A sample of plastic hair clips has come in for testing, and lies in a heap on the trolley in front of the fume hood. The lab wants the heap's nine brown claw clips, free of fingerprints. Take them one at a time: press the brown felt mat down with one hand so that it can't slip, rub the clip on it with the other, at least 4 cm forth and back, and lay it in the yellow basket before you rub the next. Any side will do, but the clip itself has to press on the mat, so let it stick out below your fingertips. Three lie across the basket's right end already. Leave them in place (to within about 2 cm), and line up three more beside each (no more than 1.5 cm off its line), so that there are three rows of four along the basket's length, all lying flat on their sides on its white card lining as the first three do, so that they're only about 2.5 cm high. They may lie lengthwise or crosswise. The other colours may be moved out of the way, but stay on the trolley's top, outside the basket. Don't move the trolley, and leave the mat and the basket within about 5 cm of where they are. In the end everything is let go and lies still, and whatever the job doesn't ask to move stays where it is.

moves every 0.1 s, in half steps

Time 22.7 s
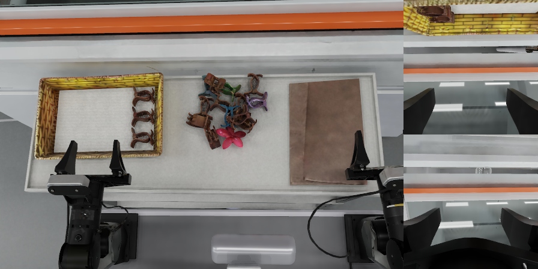C575 R573691302493511599400501492086 L428694298499514599400499500086

R497500507484500512464 L518496503483510499473
R495502510467502522464 L536490509467518496473
R491500524442508540479 L568476515442532498486
R489488535428514551500 L591458522429542499500
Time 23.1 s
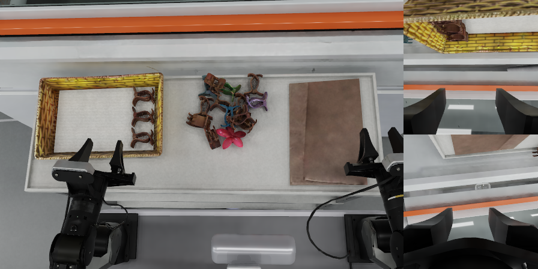C575 R572695304491534594401485496051 L434696299511538592401501511060

R489492547419526556500 L616462525420546507500
R488502554416534554500 L631474523414548512500
R491518559413546546500 L640490515414544524500
R492530561412550540500 L645502508418546534500
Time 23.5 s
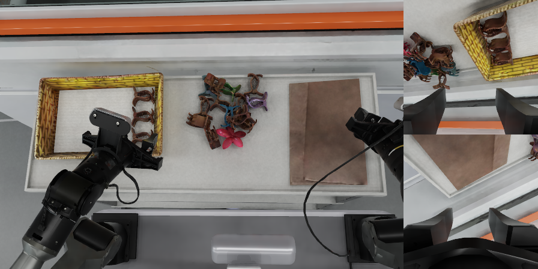C575 R570697311491569572411462525051 L453694303526574562406503535060

R494546560411556531500 L654518503429548545500
R495558557411560523500 L652526499443548553500
R496580551413564515500 L644530511476548561500
R500596547414564505500 L634526524502548564500
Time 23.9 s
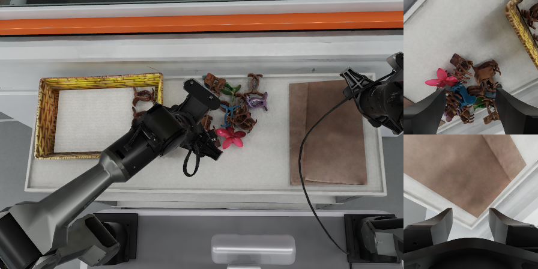C575 R568712324495597525437478575051 L484703306510596525424491565060

R503592531436546499500 L620512535527546556500
R504580518456530496500 L608496540540544546500
R506556506476512496500 L580480531539534530500
R507538503488504496500 L553466522534522521500
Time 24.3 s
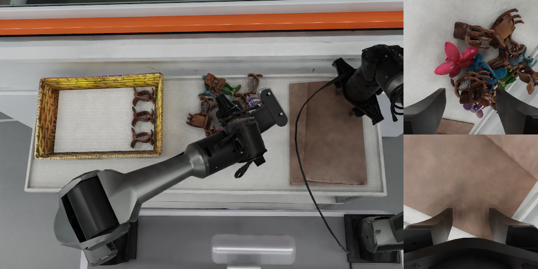C575 R568729330498600502453498588051 L504711311496592538451465580060

R506508499 L518454515522508510500
R506490494 L497446511516500504500
R506488494 L484444508512494500500
R506488494 L481444507512494500500
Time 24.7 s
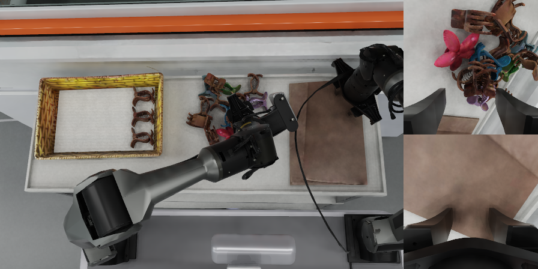C575 R568730330498600501454498589051 L508712312495591542455461580060

R506488494 L481444507510494501500
R506488494 L483444506510494501500
R505488492 L482450504509494499500
R505488492 L482464501505494501500
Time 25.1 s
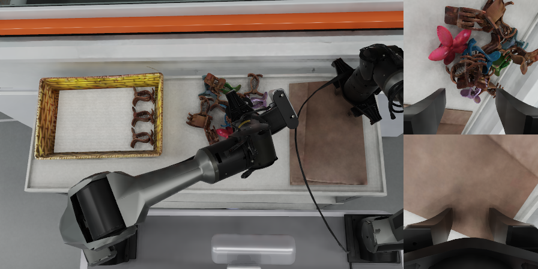C575 R568730330498600501454498589051 L508707313496589545454458579060

R506488494 L487482498
R506488494 L492494498
R505488492
R505488492
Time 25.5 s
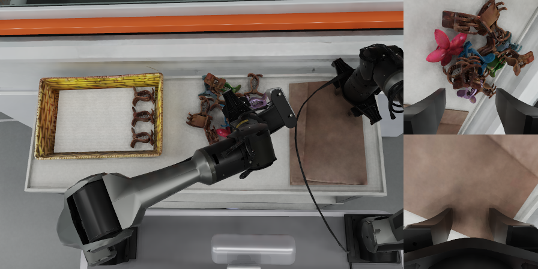C575 R568730330498600501454498589051 L506705312495589546453457577060

R506488494
R505496490
R506506487
R506512487
R505518485
R506522482
R507524481498496497500
R506522480496496498500
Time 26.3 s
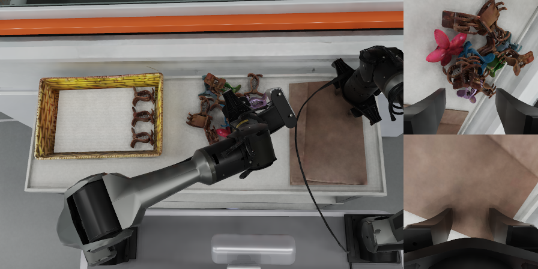C575 R568730330498600503454496589051 L506705313495589546453457577060

R506522480495494496500
R506520480493494497500
R506516480493496497500
R506512480493494497500
R506510480493494497500
R506508480493496497500
R506506480493494497500
R506506480493494497500
R506504480493494497500
R506504480493494497500
R506504480493494497500
R506502480493494497500
R506502480493494497500 L499512498498502501500
R506502480493494497500 L496522498497504502500
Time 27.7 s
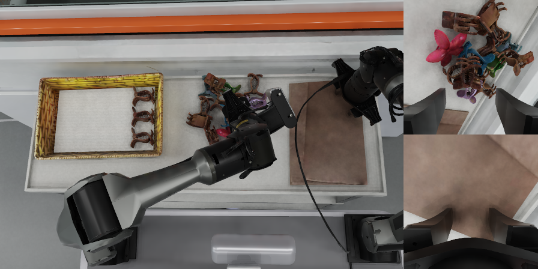C575 R568730330498600504454496589051 L506705312494589546453457577060

R506502480493494497500 L496520498
R506500480493494497500 L499514498
R506500480493494497500 L503510501
R505500478493494497500 L503508501
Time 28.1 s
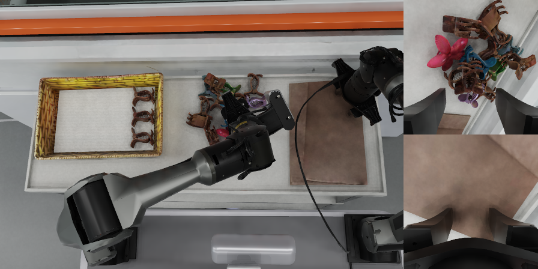C575 R568730330498600504454496589051 L505707312494589545454457578060

R504500479493494497500 L503508501
R506500480493494497500 L503508501
R506502480493496497500 L502506499
R506502480493494497500 L502506499
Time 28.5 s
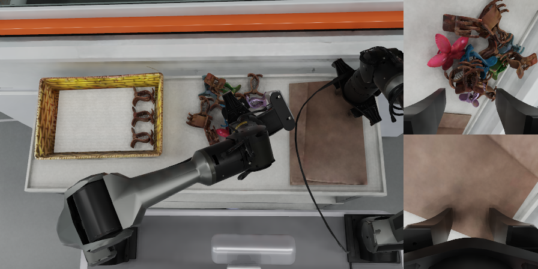C575 R568730330498600504454496589051 L505707312494589545455457578060

R506502480493494497500 L500506500
R506502480493494497500
R506502480493494497500
R506502480493494497500
R506502480493494497500
R506502480493494497500
R506502480493494497500
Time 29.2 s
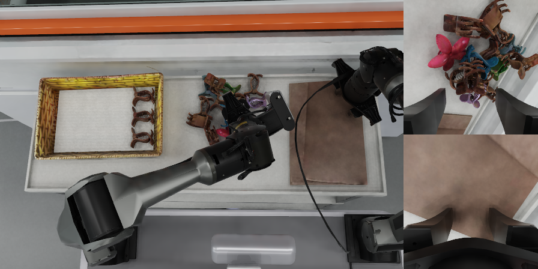C575 R568730330498600504454496589051 L505708312494589545455458579060

R506502480493494497500
R504502479493494497500 L499504503
R505502478493494497500 L500510504
R506502480493494497500 L500514507
R506504480493496497500 L500516507
R506504480493494497500 L498512508
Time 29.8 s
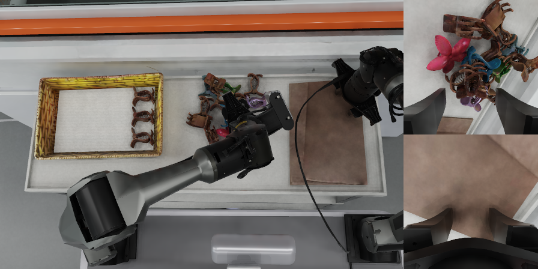C575 R568730330498600504454496589051 L505710313494589544455458579060

R506502480493494497500 L499512510
R506504480493494497500 L499512510
R506504480493494497500 L499512510
R506504480493494497500 L499512510
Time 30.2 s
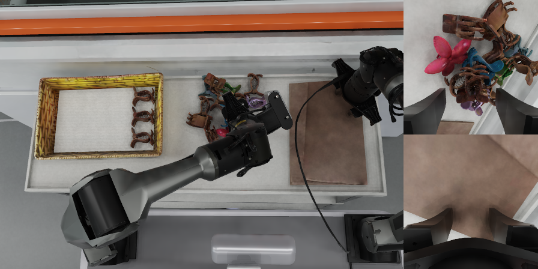C575 R568730330498600504454496589051 L505712314494590544456458579060

R506504480493494497500 L499510510
R506504480493494497500 L498510513
R505504481493494497500 L498512513
R505504481493494497500 L498512513
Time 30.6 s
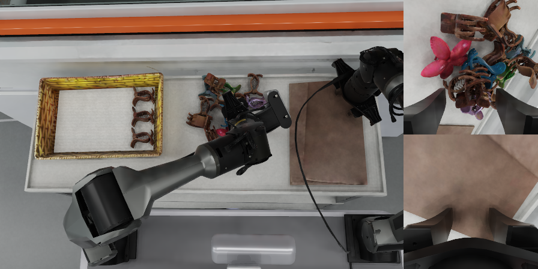C575 R568730330498600504454496589051 L505715315494590544456459579060

R506504480493494497500 L498512513
R506504480493496497500 L499508510
R506504480493494497500 L500502507
R506504480493494497500 L499498505
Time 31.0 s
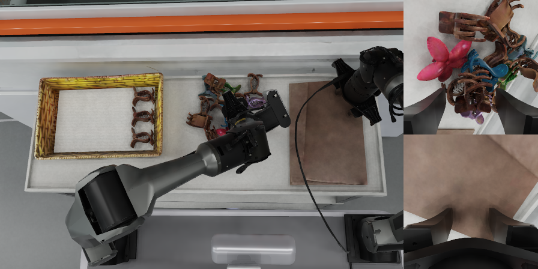C575 R568730330498600504454496589051 L505717316494590544456459579060

R506504480493494497500 L500496504502498499460
R506506480493494497500 L499496505502498499460
R506506480493494497500 L500494504502498499460
R506504480493494497500 L499496503502498499476
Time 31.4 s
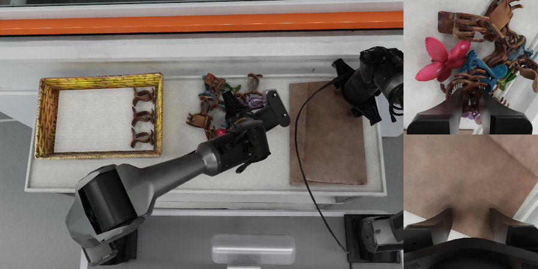C575 R568730330498600504454496589051 L505717316494590544455458579019

R506504480493494497500 L501496502502498499482
R505504481493494497500 L501496502502500499482
R504504479493494497500 L500496500500500500482
R506504480493494497500
R506504480493496497500
R506504480493494497500
R506504480493494497500
R506504480493494497500
R506504480493494497500
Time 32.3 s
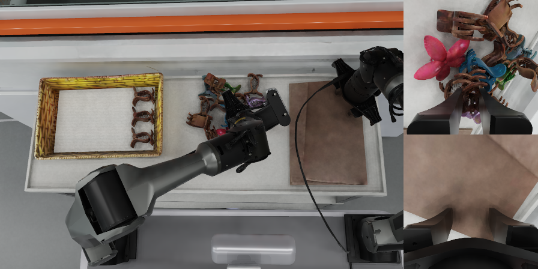C575 R568730330498600504454496589051 L505717317494589544455458579019

R506504480493494497500
R506504480493494497500
R506504480493494497500 L501474497
R506504480493494497500 L500450493
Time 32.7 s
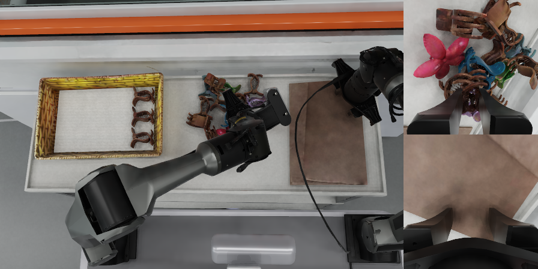C575 R568730330498600504454496589051 L505716317495589544455458579019

R506504480493494497500 L501428490501498497490
R505504478493494497500 L502418487499498494490
R504504479493494497500 L535440484490480471490
R506504480493494497500 L566464478478464448490
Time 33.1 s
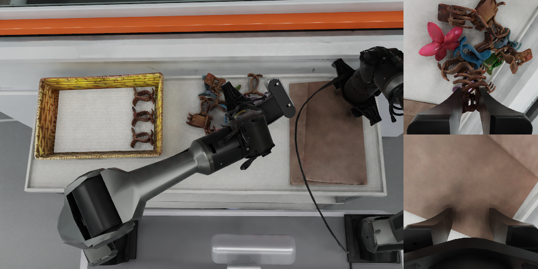C575 R568730330498600504454496589051 L508703315499591542447464577019

R506504480493496497500 L594486478469450430490
R506504480493494497500 L608496481462440422490
R506504480493494497500 L621504483460436419490
R506504480493494497500 L626504484457434418490
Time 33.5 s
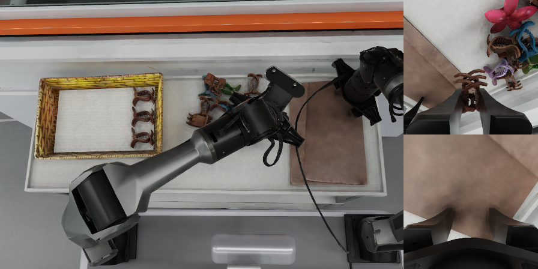C575 R568730330498600504454496589051 L523703312523593528418503557019

R506504480493494497500 L633528485465444430490
R506504480493494497500 L641552485470456443490
R506504480493494497500 L623572486483474464490
R506504480493494497500 L605578483492488475490
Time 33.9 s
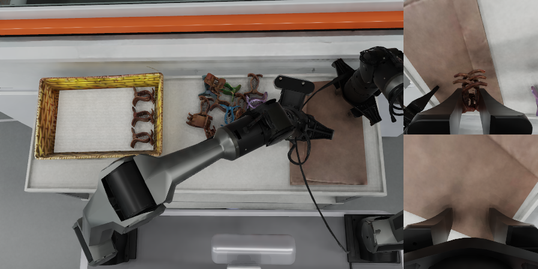C575 R568730330498600504454496589051 L540715310536590523410528534019

R506504480493494497500 L570562488497496480490
R506504480493494497500 L544544495501498483490
R506504480493494497500 L525528499502498485490
R506504480493494497500 L516524500501498486490
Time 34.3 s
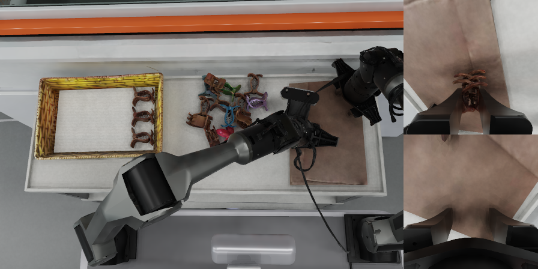C575 R568730330498600504454496589051 L544725310539589523411530533019

R504504479493494497500 L517508497501498486490
R504504479493494497500 L514506496498498489490
R506504480493494497500 L511506495498498492490
R506502480493496497500 L510506494498498492490
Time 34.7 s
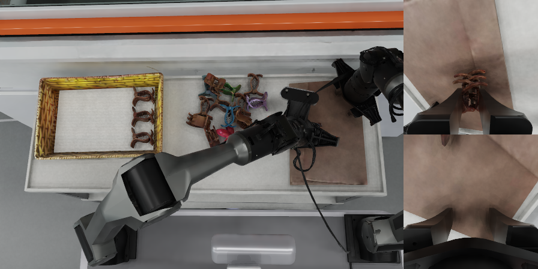C575 R568730330498600504454496589051 L544725310541588524411532533019

R506502480493496497500 L512506493498498492490
R506502480493494497500 L512506493498498492490
R506502480493494497500 L509506495499498494490
R506502480493494497500 L507506496
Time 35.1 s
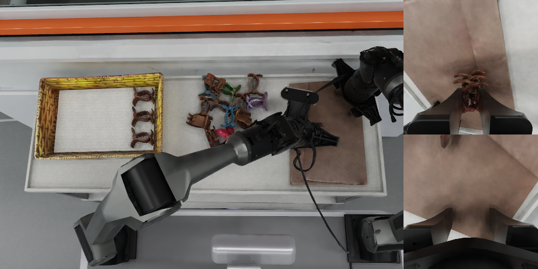C575 R568730330498600504454496589051 L545725310542588524412533533019

R506502480493494497500 L507506496
R506502480493494497500 L517506471498504497490
R506500480493494497500 L527508448498510497490
R505500478493494497500 L539508418498516497490
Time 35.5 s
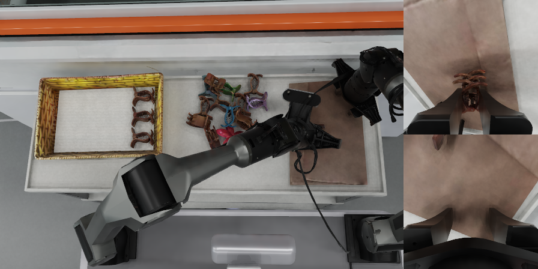C575 R568730330498600504454496589051 L547725307543587524413534535019

R506500480493494497500 L546510395496522498490
R506502480493494497500 L542510392496522498490
R506502480493494497500 L536510401495520499490
R505502478493494497500 L524510432496512500490
